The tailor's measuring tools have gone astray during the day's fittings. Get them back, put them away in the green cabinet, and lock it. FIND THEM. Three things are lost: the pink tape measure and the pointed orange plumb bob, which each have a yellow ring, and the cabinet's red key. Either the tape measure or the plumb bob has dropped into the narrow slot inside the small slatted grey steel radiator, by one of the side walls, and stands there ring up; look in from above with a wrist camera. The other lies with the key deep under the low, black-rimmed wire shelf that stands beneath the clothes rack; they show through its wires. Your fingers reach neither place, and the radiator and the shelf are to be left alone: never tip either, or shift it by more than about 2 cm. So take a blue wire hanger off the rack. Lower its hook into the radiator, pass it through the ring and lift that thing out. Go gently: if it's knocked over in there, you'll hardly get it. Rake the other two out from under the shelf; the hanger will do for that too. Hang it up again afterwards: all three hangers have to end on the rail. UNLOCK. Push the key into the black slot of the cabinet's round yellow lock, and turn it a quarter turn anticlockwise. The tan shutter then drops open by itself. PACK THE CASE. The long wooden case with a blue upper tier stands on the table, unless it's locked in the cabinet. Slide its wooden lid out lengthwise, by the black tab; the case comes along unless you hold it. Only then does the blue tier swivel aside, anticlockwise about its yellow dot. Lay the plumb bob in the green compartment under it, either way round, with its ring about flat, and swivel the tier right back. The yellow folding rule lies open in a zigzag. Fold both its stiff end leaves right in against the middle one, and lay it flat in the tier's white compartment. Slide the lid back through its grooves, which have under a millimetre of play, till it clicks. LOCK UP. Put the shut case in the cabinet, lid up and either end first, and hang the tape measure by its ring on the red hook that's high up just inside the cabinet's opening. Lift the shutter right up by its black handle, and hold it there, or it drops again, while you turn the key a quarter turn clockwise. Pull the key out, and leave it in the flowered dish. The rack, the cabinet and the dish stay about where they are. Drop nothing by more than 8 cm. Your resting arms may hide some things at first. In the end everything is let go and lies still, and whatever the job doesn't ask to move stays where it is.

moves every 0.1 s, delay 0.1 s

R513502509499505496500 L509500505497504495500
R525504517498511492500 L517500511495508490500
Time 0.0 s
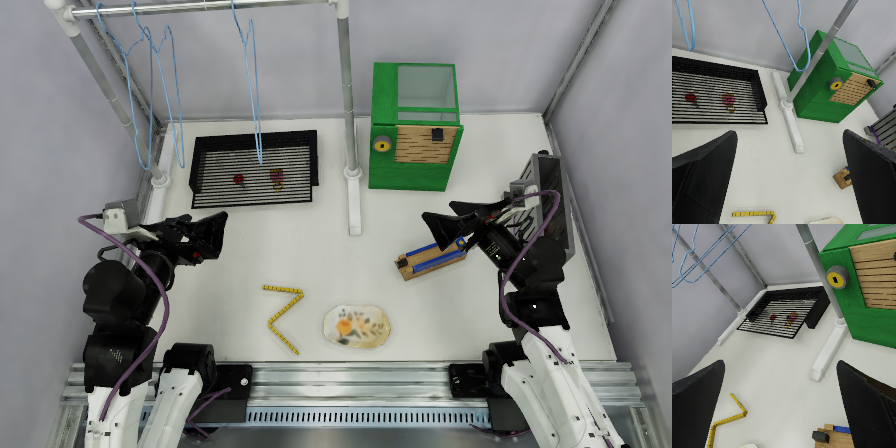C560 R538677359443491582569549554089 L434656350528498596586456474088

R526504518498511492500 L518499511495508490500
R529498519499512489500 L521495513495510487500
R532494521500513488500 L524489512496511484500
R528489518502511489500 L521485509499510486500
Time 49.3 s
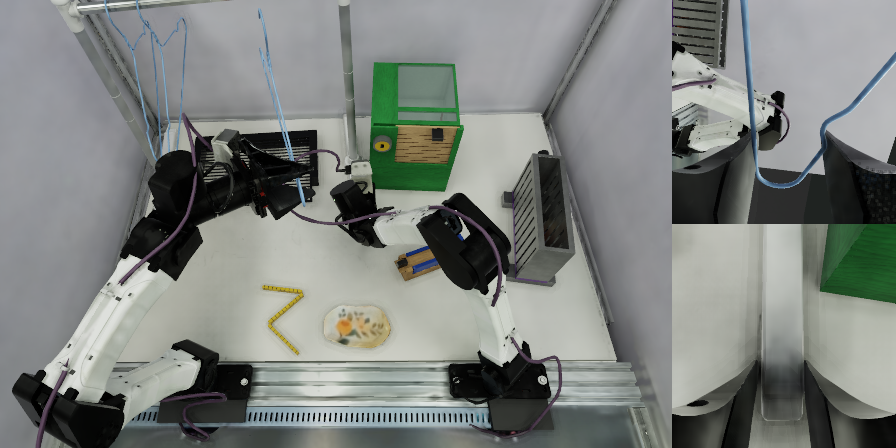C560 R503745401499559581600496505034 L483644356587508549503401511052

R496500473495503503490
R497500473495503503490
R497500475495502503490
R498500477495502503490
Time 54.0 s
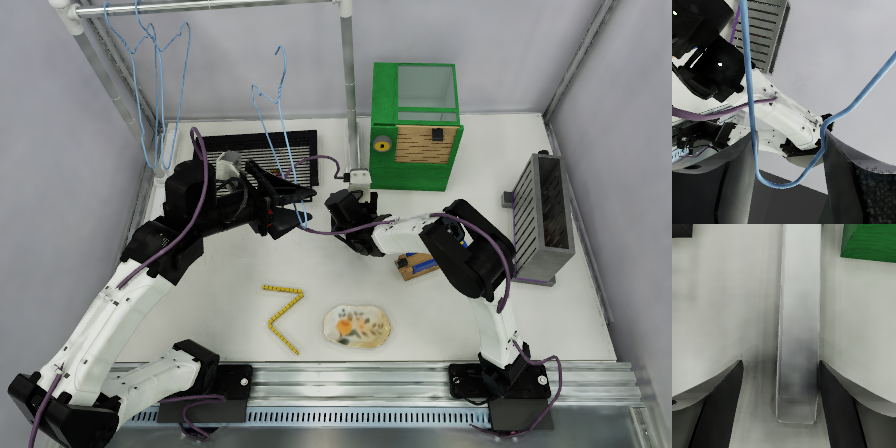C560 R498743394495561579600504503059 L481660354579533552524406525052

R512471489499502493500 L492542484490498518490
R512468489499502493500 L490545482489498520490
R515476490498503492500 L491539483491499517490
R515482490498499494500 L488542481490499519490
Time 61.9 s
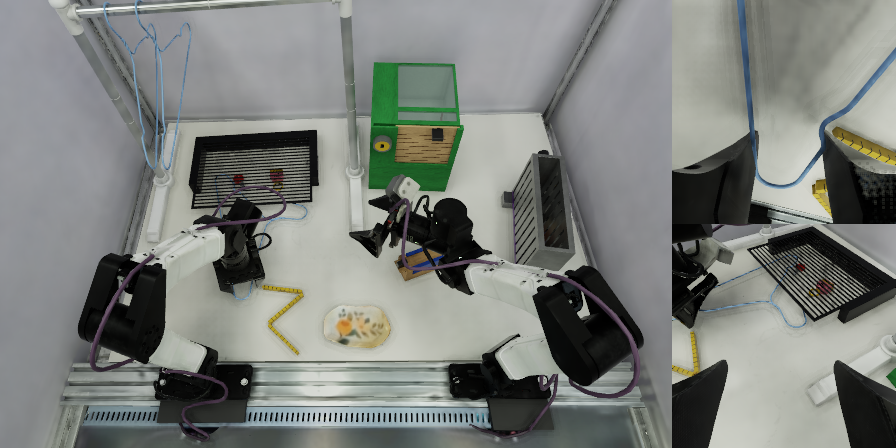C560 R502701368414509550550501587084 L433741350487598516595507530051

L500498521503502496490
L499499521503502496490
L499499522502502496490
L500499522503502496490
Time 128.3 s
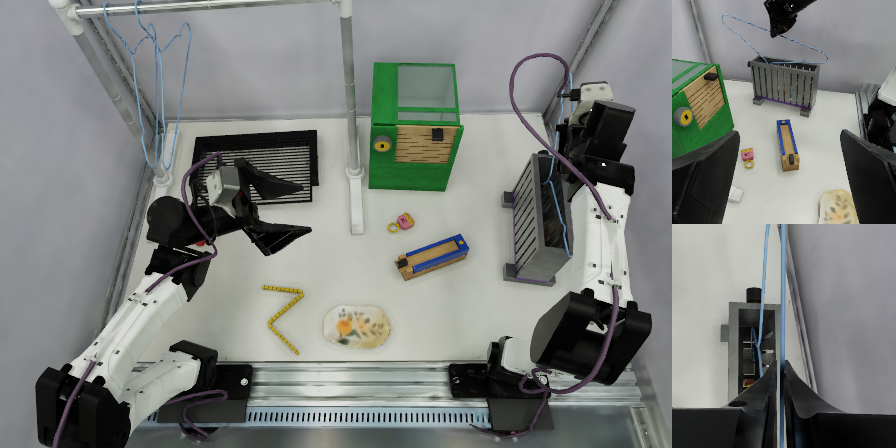C560 R610680388531556577595475480004 L480653350597482518518499402084

R495507488496500501497
R495507488496500501497
R495508487495500501497
R495509487494500501497
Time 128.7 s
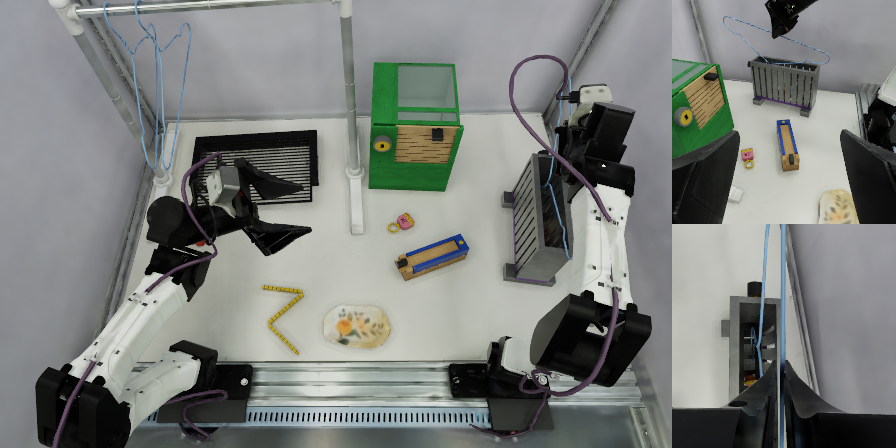C560 R609681387531557576595475480004 L480653350597482518518499402084

R495509488495500501497
R496507489496500500497
R496505491497500500497
R497504492497500500497
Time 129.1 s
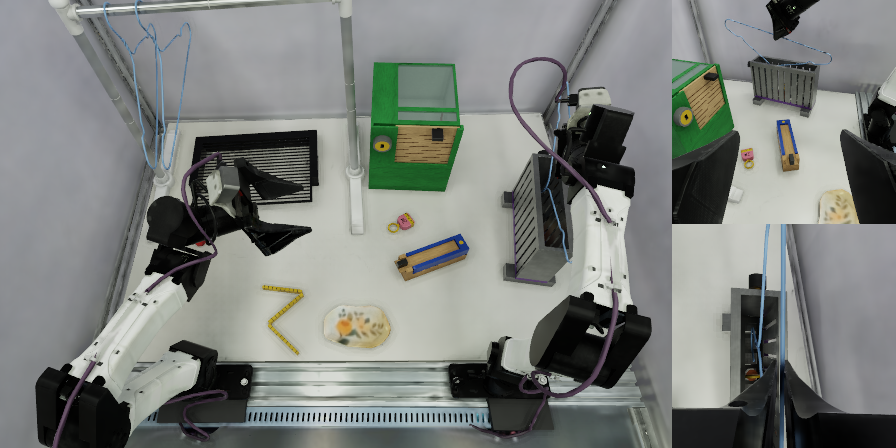C560 R609682385530559575595475481004 L480653350597482518518499402084

R497504493497500500497
R497505493497500500497
R497504494
R498503496
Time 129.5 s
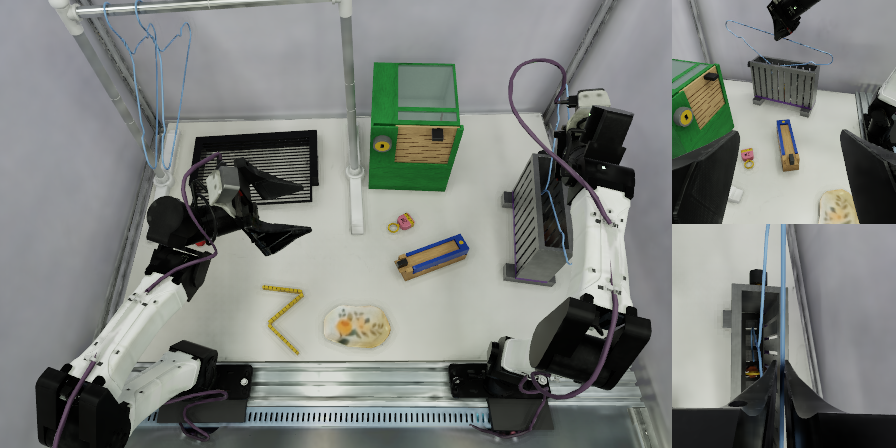C560 R608682384530560574595476481004 L480653350597482518518499402084

R499502498
hold
hold
hold
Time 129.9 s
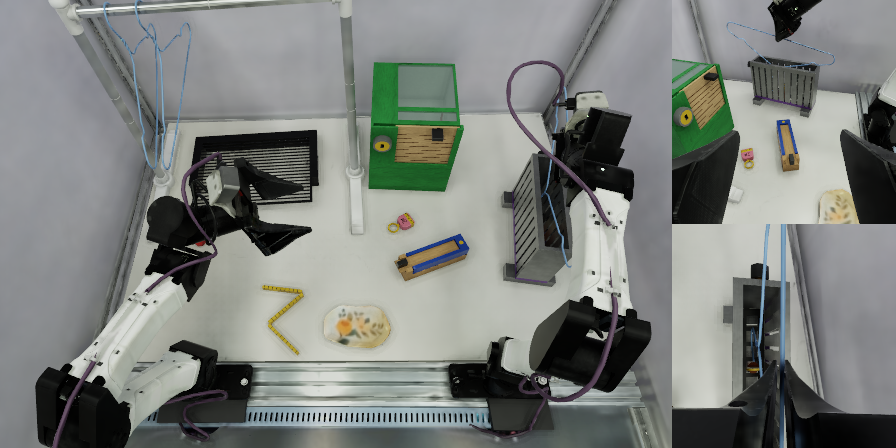C560 R608683383530561573595475482004 L480653350597482518518499402084

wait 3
R500499498
R500499496499500500497
R500499494
R500498492499501500497
R501496491
R501496491
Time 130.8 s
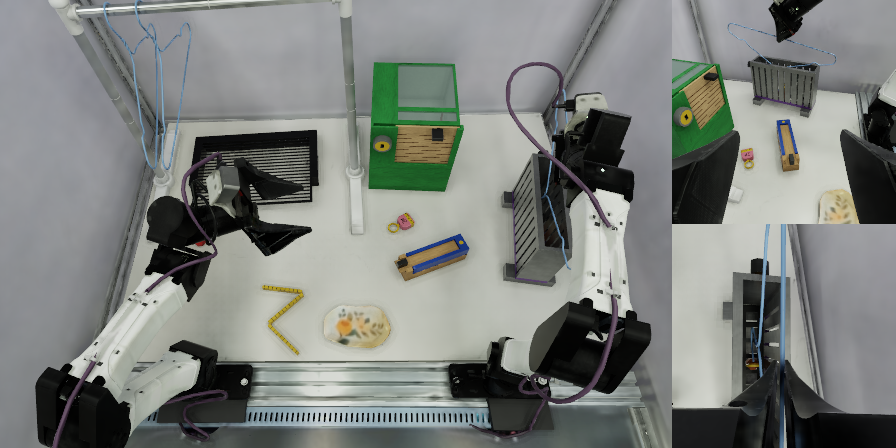C560 R608683382530562572595475482004 L480653350597482518518499402084

R501496491
R501497491
R501497491
R502497491
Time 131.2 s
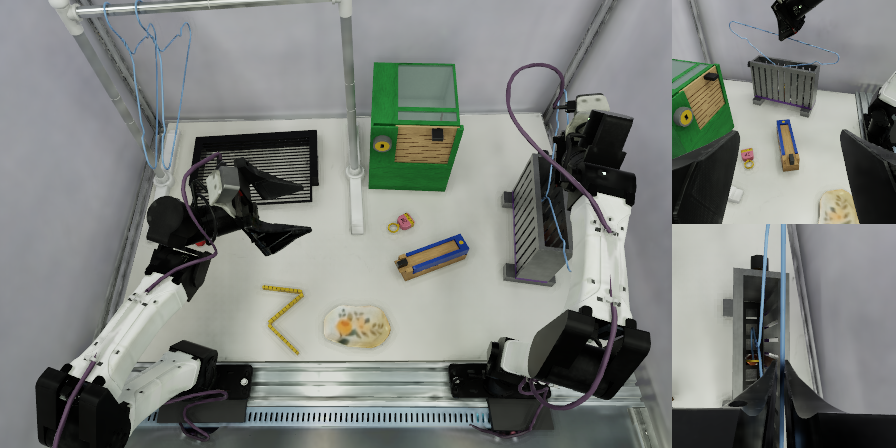C560 R607681380530562573595475482004 L480653350597482518518499402084

R502498494
R502499496
R502500498
R503500498
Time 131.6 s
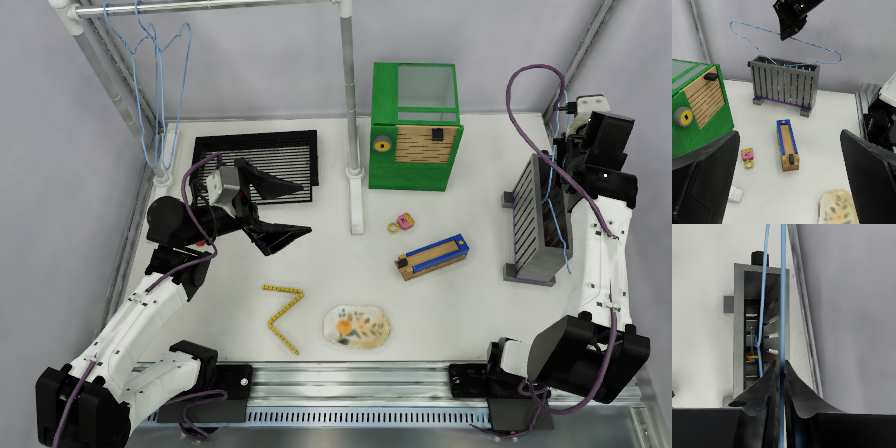C560 R607681378530562573595474482004 L480653350597482518518499402084

R503499498
R502499499
R502499499
R501498500
hold
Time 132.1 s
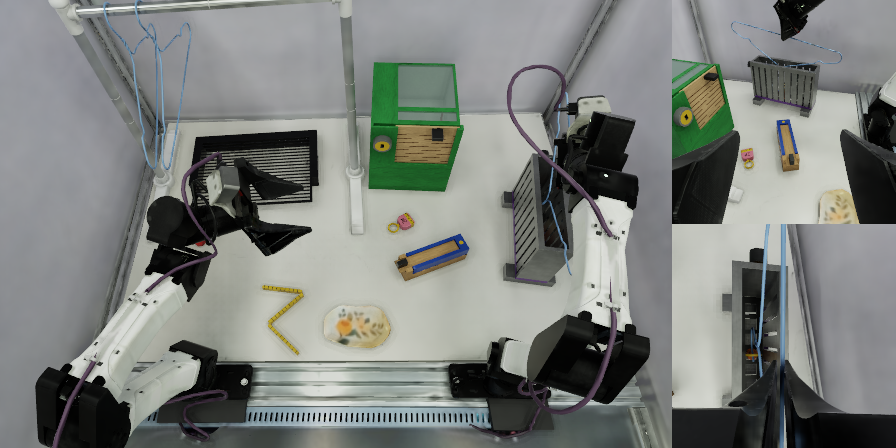C560 R607681378531562572595474482004 L480653350597482518518499402084

R499498501
R499498501
R500498501
R500498501
R499498501
R500498501
R499497499
R499495496
R499493494
R499492492
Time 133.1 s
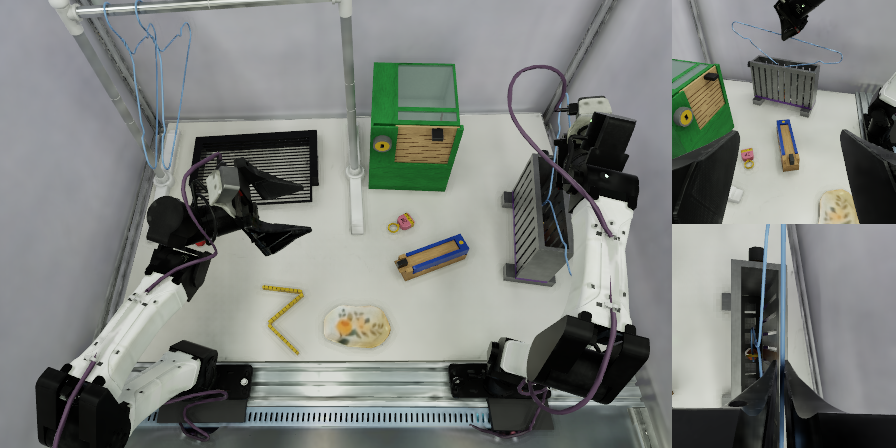C560 R607681377531563572595475481004 L480653350597482518518499402084

R499491491
R499491490
R498491490
R498491490
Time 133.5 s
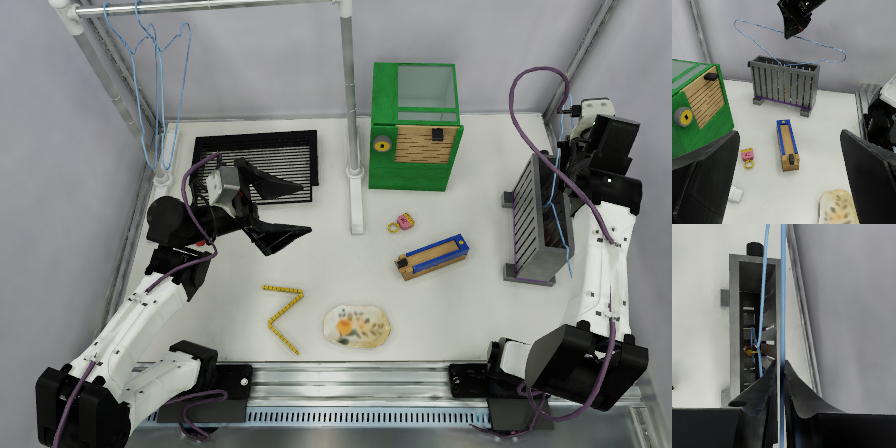C560 R607679375532562572595474481004 L480653350597482518518499402084

R498491490
R498491490
R498490490
R497490490
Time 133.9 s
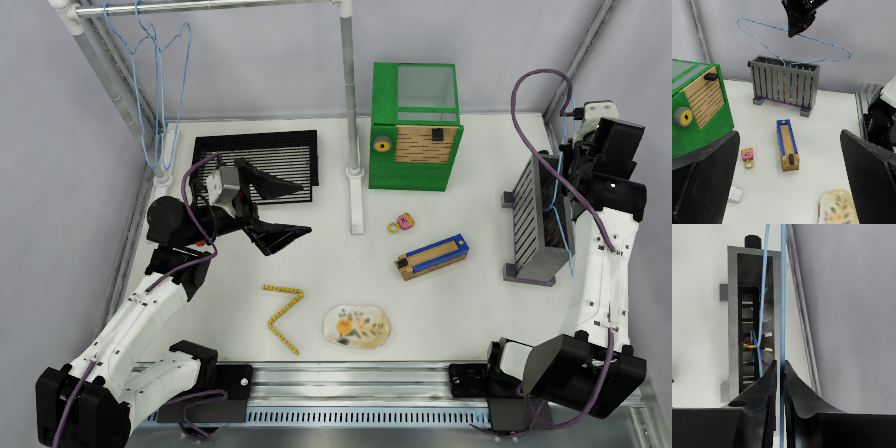C560 R607678371532562571595474480004 L480653350597482518518499402084

R497491494
R498493497
R498489500
R499484501
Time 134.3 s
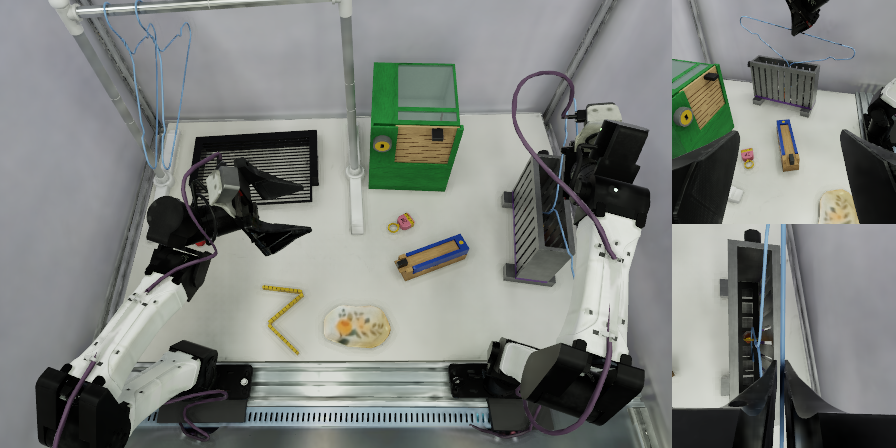C560 R606677369532562571595474480004 L480653350597482518518499402084

R499479502
R499479503
R499483504
R499482504
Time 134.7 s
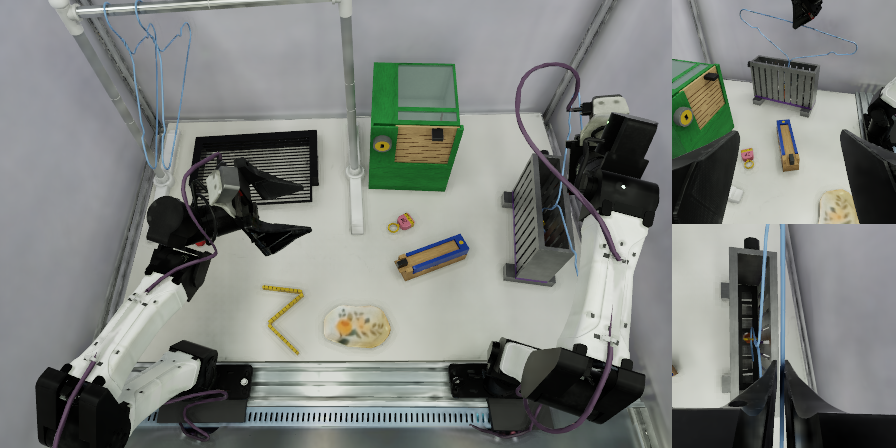C560 R606670368532562572595474480004 L480653350597482518518499402084

R499480503501500501497
R500477503
R499471501503500500497
R499466499504500500497
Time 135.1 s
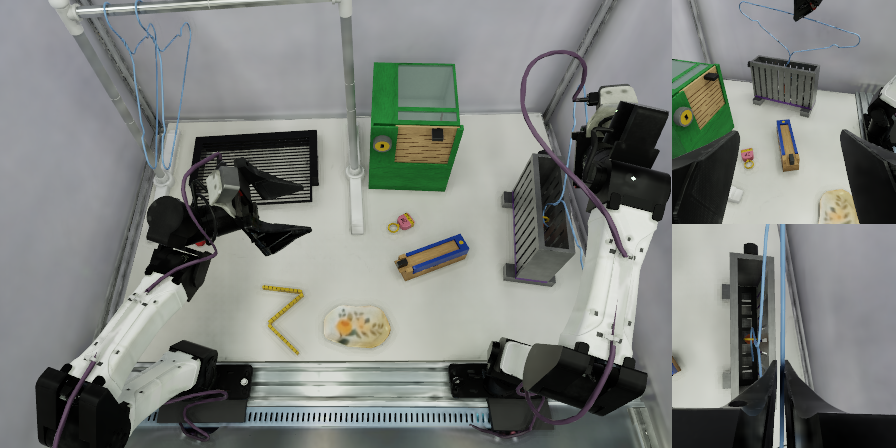C560 R606664368532562572595474480004 L480653350597482518518499402084

R498461497506499500497
R498459495507499500497
R498459495507498500497
R498460495506498500497
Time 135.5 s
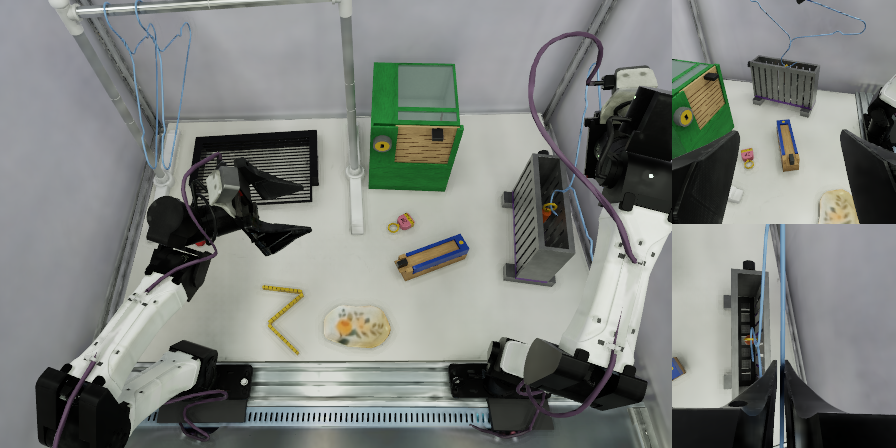C560 R605652365532556576594474479004 L480653350597482518518499402084

R498461496506498500497
R497461496505498500497
R496462496505497500497
R496462496505497500497
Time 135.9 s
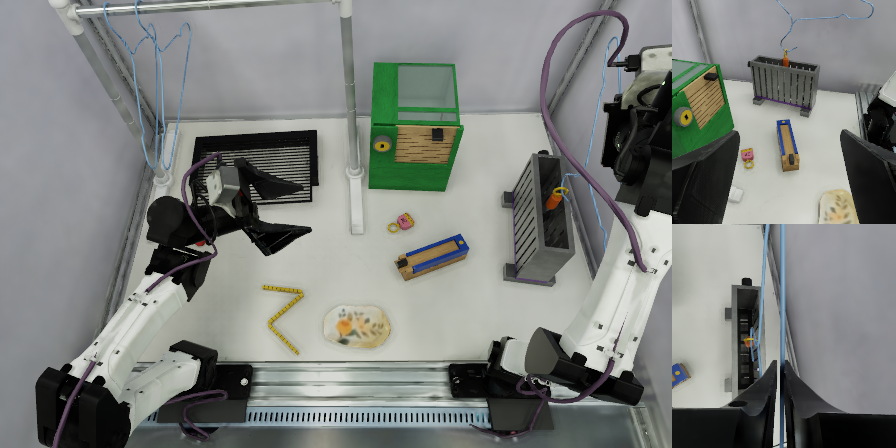C560 R604640363533551579594474478004 L480653350597482518518499402084

R490470499504494500497
R484478502503490500497
R476491507501485501497 L501514505500501502500
R470499511500482501497 L502529509499501505500
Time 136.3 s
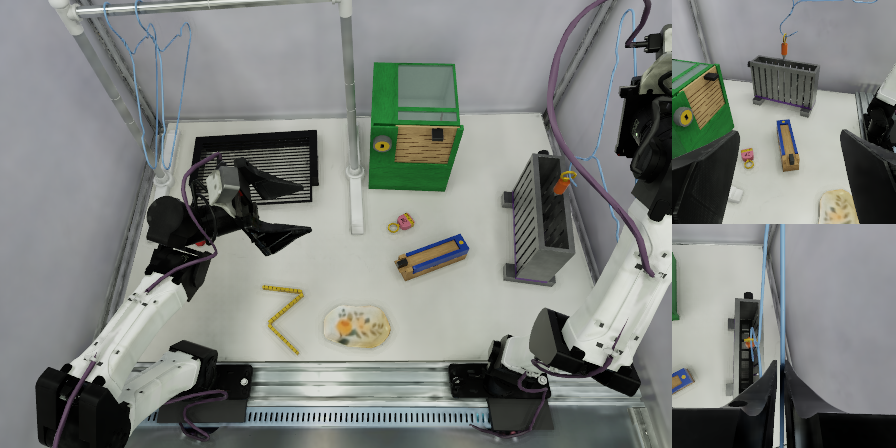C560 R603628360532545583594474478004 L480653350597482518518499402084

R468502515500481501497 L503538512499502506500
R465502516501480501497 L503549512499502508500
R464502516501479501497 L502554511500503509500
R466502515501480500497 L501552510501502509500
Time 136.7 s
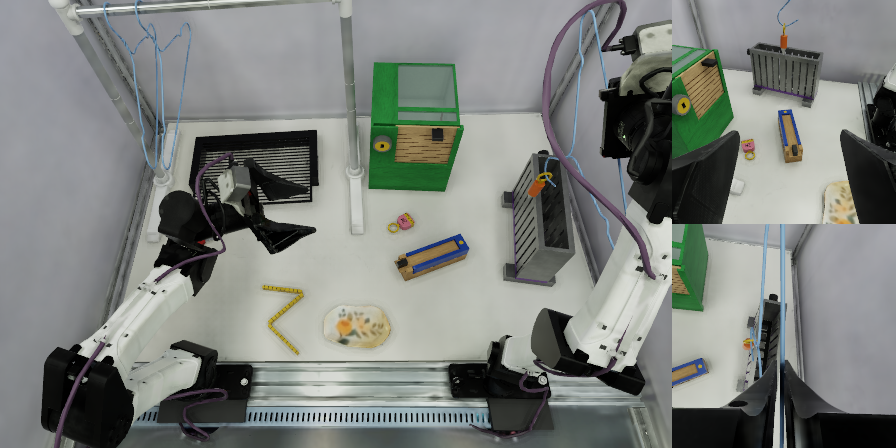C560 R593629362516547587597476496004 L482661354598487517517498401084

R465501513502479500497 L499552508501503508500
R464503512502479500497 L498553506502503508500
R465502512502480501497 L497551504502503508500
R463500512504479500497 L497552501502504508496
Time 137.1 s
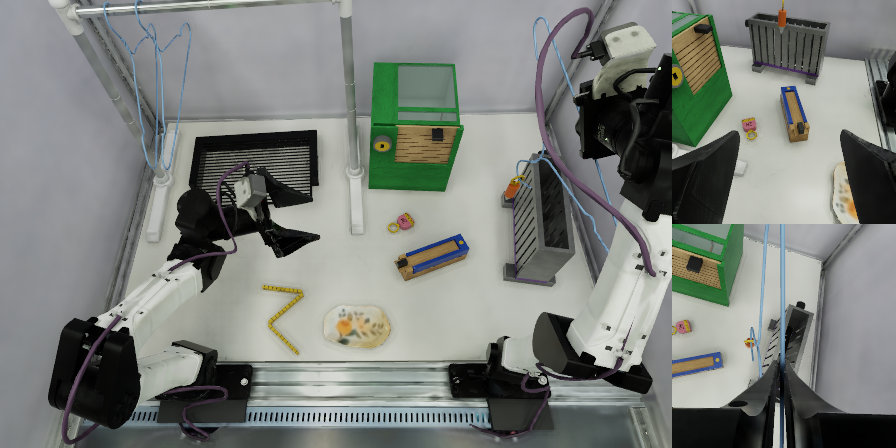C560 R584631364500549587596477514004 L483675358599495516516497401084

R462498512505478500497 L497552498502505507500
R464500512505479500497 L496551497501505507500
R463498512506479501497 L496553494501506507500
R462497512507479501497 L495551491502506506500
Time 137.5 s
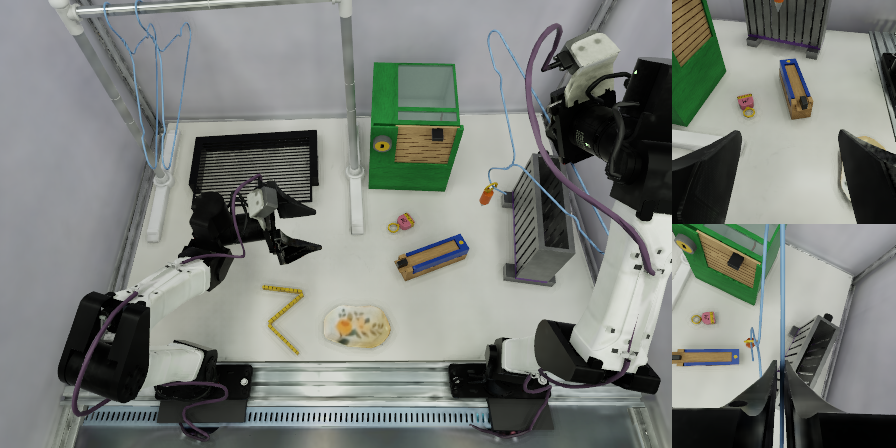C560 R575634365485551585593478530004 L483688359599501513513497401081

R463496511507479501497 L495548489502506505500
R461497511507478501497 L494550486501507505494
R461498510507478502497 L493548485501507505494
R461499509507479502497 L493545484502508505500
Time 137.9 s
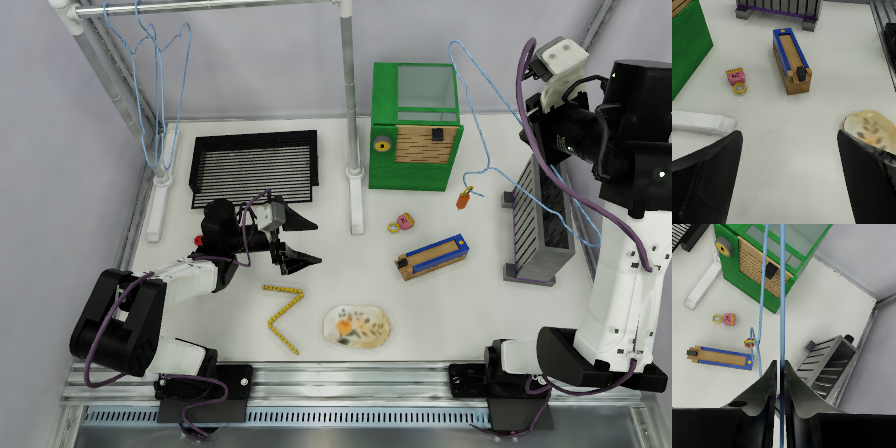C560 R565636366468551580585479547004 L483703358599508509509497401077

R457501507507477502497 L494532486502506503500
R453502506507474502497 L495519487502505501500
R461499506507479502497 L496510488501504500500
R460501504507478503497 L496506489501504499495
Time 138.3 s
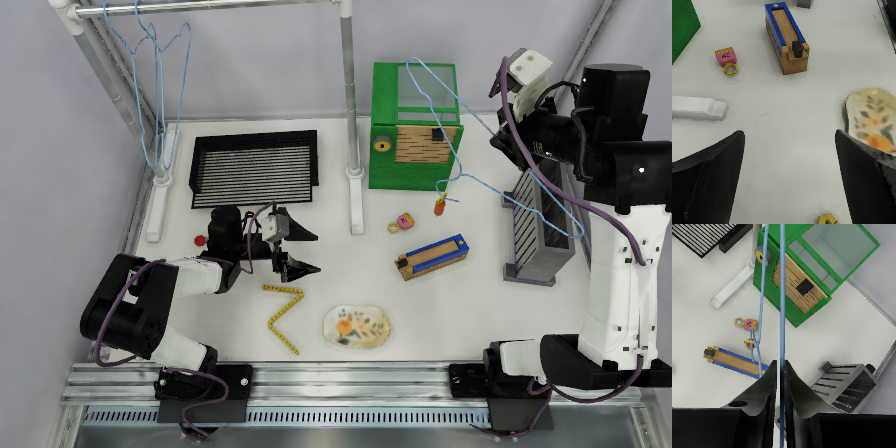C560 R556640366455551573576479561004 L482712357599512506507498400075

R458504503507477504497 L496506489500504499495
R463504502507480503497 L496507489499503500500
R459505500507478504497 L497506490499503500500
R457505498507477504497 L498504493
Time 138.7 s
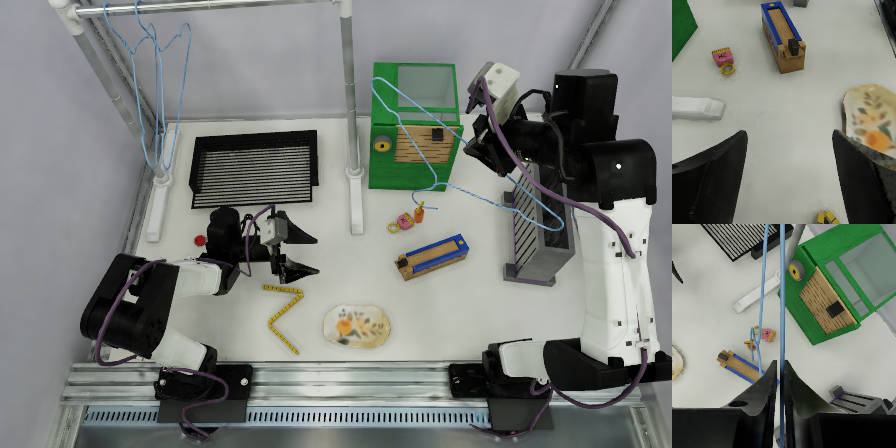C560 R545644366440550563563480575004 L482713355599511505505499400071

R461503498507479504497 L499501496
R459506496507478505497
R458509494507477505497
R461509493506479505497
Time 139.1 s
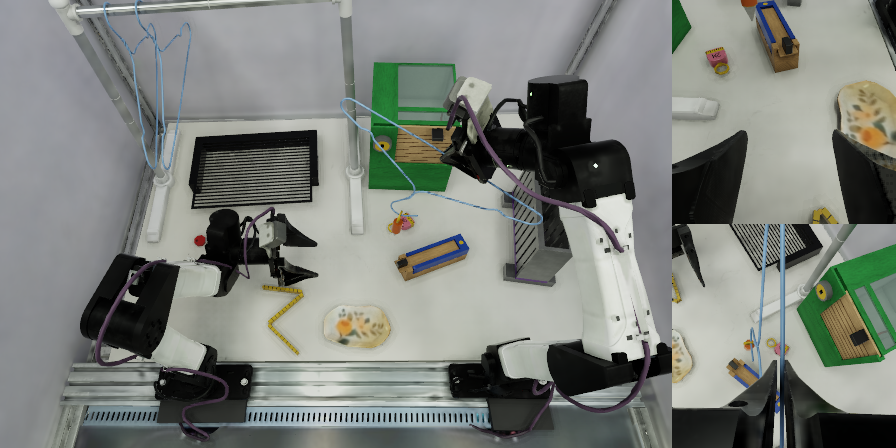C560 R535649364430548552549480585004 L481713354599511503503500400071

R460510490506478506497
R462509489506479506497
R462510488506479506497
R470503491506483506497
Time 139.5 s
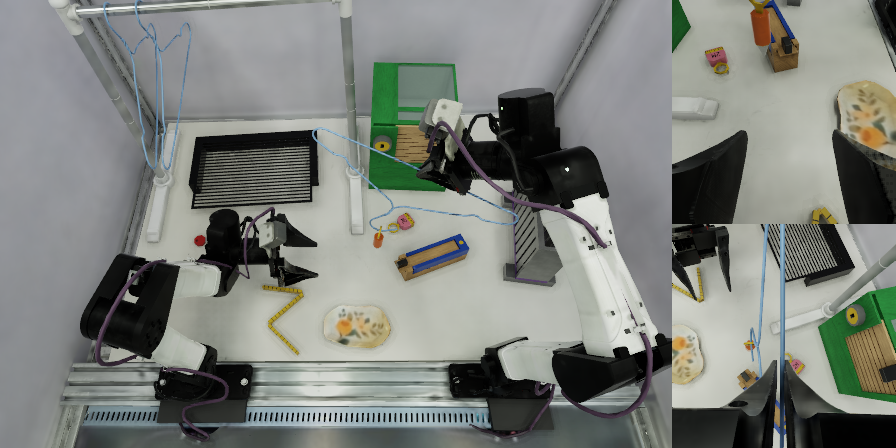C560 R526656361421547539534480592004 L481713354599511503503499400071

R474501492506485506497
R477500492505486506497
R477502492505487505497
R478502492504487505497
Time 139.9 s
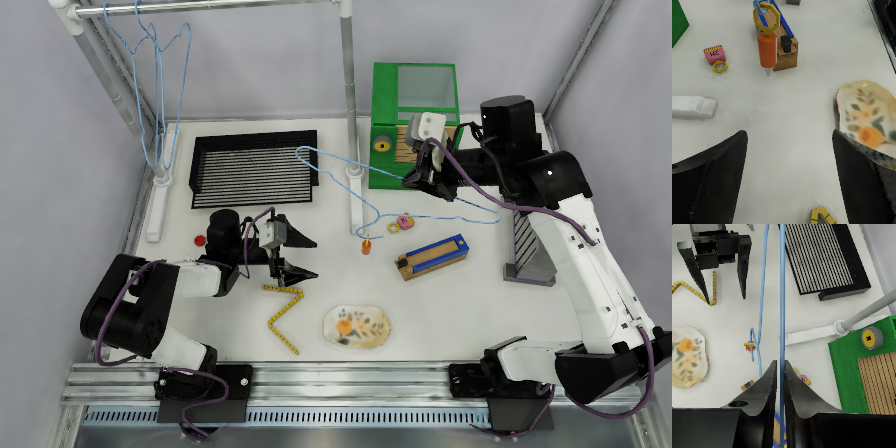C560 R520659360416545531524479595004 L481713354599511503503499400071

R480501492503489505497
R482500492503489505497
R483501493503490505497
R483501493502490505497
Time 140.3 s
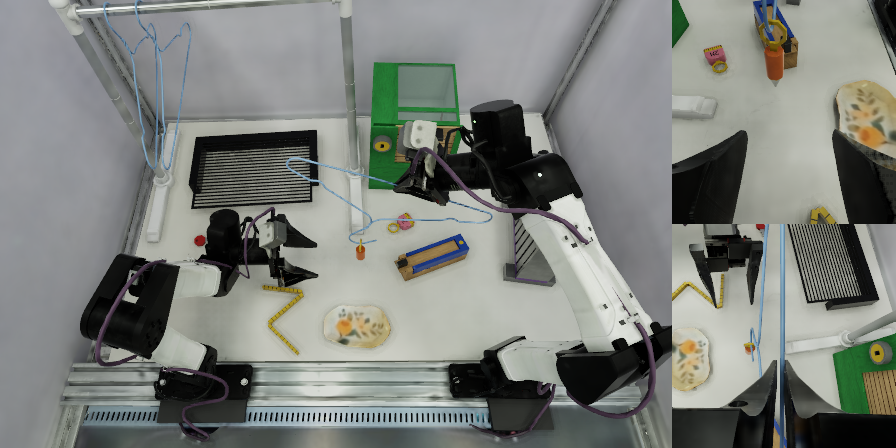C560 R517660358414544527519478596004 L481713354599511503503499400071

R483502493502490504497
R485499494502491504497
R487499495502492504497
R490500497501494504497
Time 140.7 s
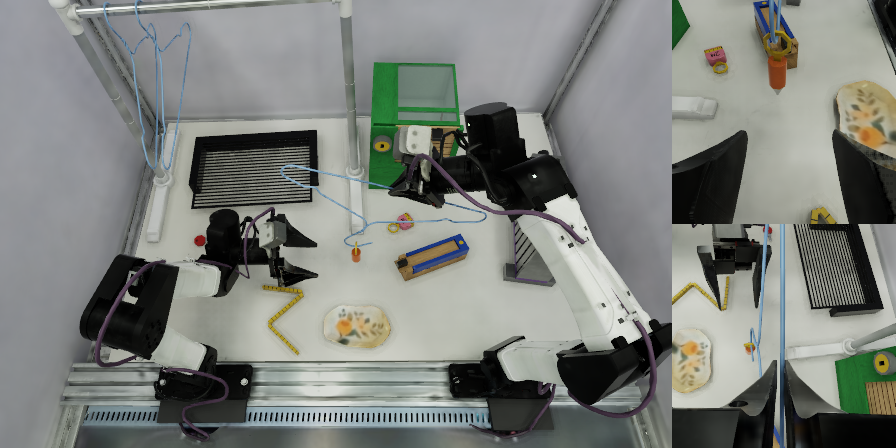C560 R515661357413544523515477596004 L481713354599511503503499400071

R490500497501494504497
R491500497500495504497
R491498497501495504497
R492498497501495503497
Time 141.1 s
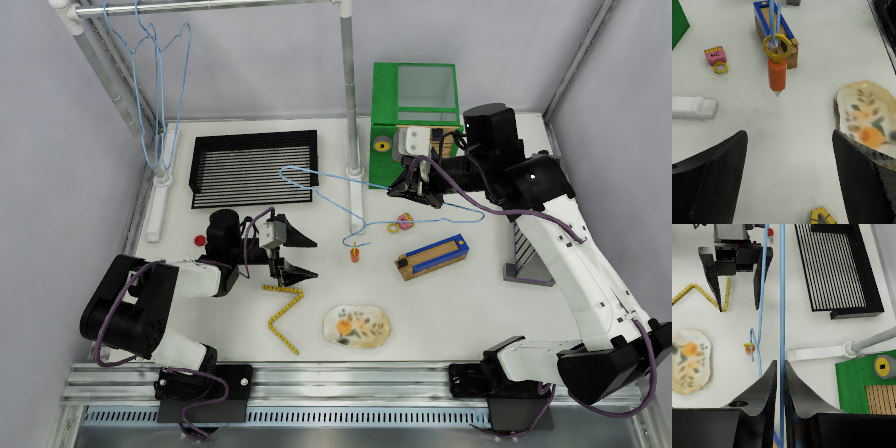C560 R514662357412542522513477596004 L481713354599511503503499400071

R494498497500496502497
R496499498
hold
R500501501
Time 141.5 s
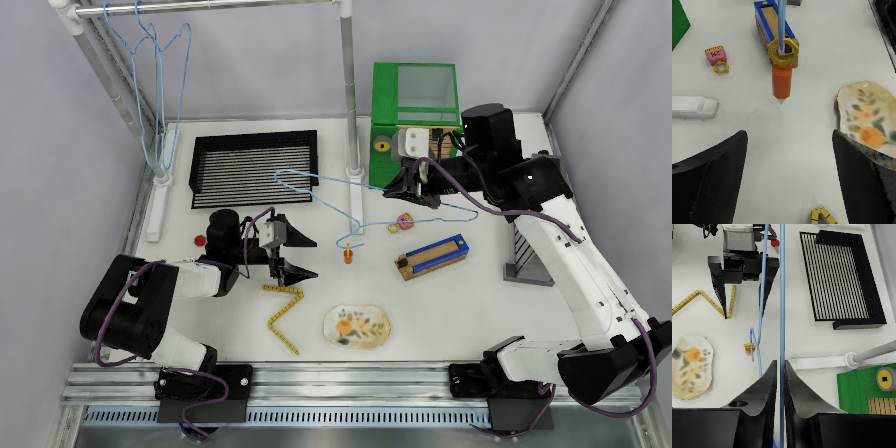C560 R512661356410540519510476597004 L481713354599511503503499400071

R500502502
R501502502
R501502502
hold
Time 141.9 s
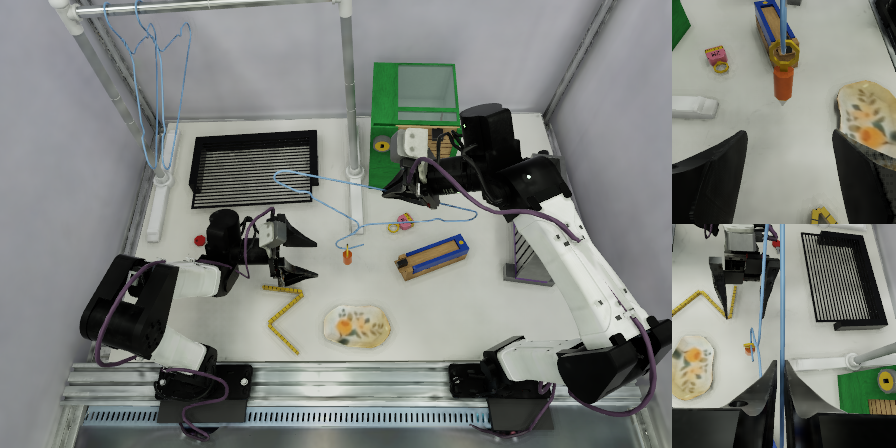C560 R512661356410540518509477597004 L481713354599511503503499400071

hold
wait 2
L514506501
L526510502
L529512503
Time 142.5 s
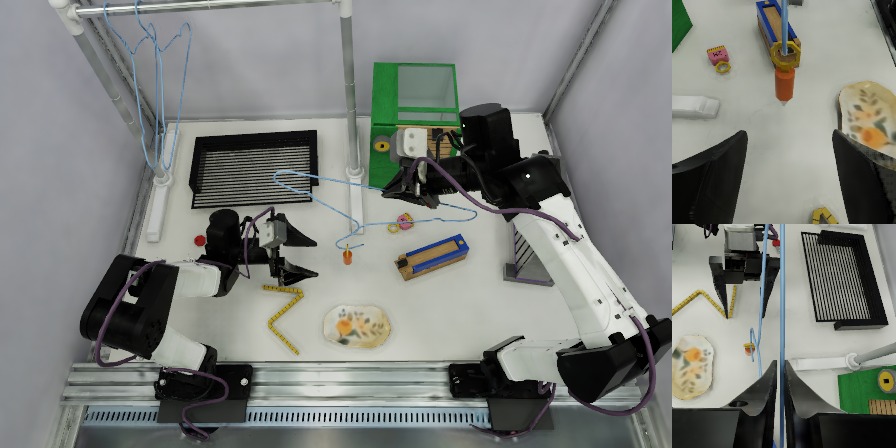C560 R512661356410540518509477597004 L482713354599511503504499400071

L529512504
L524505509501497499500
L523501512503496498500
L522499511503497498500
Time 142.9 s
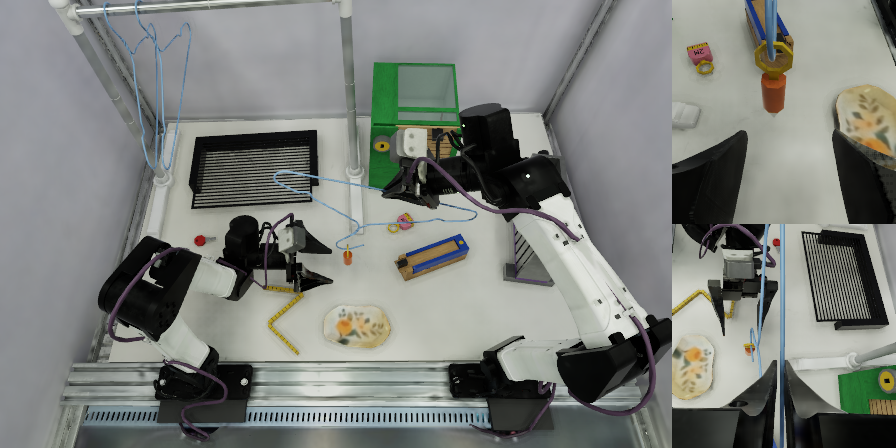C560 R512661356410540518509477597004 L490719352599513502502496400071

L520496511504498498486
L517494512504498498486
L516494512503498498490
L516495510503499498500
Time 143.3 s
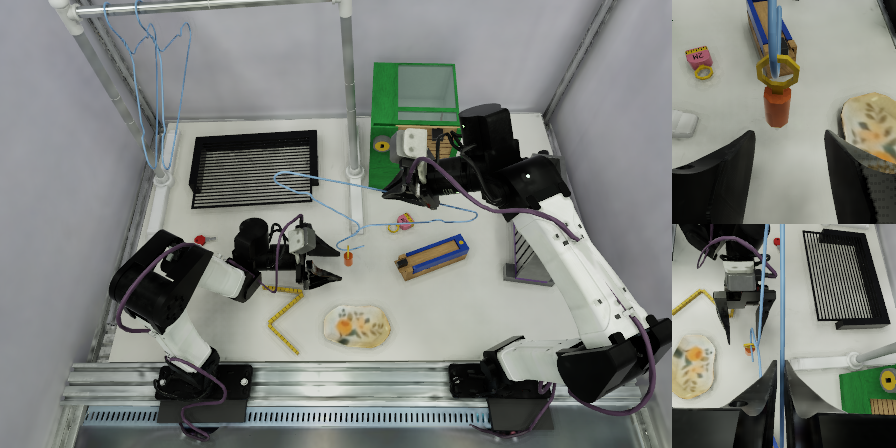C560 R512662356410541518509478597004 L494720353599513503504497400057

L515497509
L515497508
L512496508502500498489
L510495508502500498489
